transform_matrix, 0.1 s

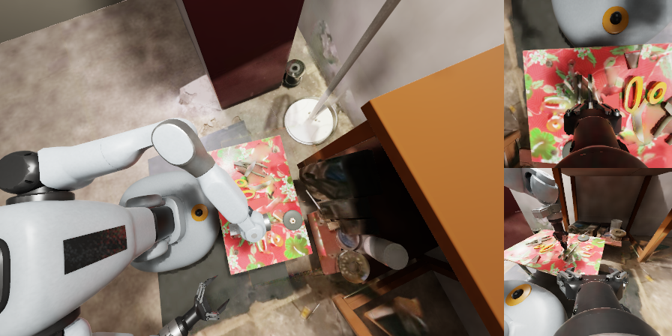R 300 -317 135, 78 23 -59, 29 -96 0, 102. L 479 -95 25, -1 -8 -100, 0 100 -8, 12. Camera 504 40 888, 4 14 -99, 97 -23 0
right matrix: 0.562 0.286 0.776 0.300 0.167 -0.958 0.232 -0.317 0.810 -0.001 -0.587 0.135; gripper: 0.102
left matrix: -1.000 0.000 -0.007 0.479 0.001 0.997 -0.082 -0.095 0.007 -0.082 -0.997 0.025; gripper: 0.012

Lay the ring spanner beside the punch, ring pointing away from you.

left matrix: -1.000 -0.005 -0.009 0.480 -0.005 0.996 -0.089 -0.097 0.010 -0.088 -0.996 0.020; gripper: 0.000
